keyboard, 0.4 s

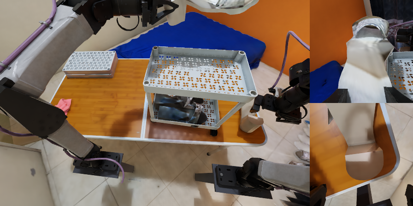R 428 485 214, 6 100 5, 89 -3 -46, 89. L 40 154 409, 98 10 14, 12 24 -96, 28. Camera 620, -5 86 51, 100 5 0

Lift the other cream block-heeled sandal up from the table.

L> d10 f10 s14 k5 e6 j3 x28
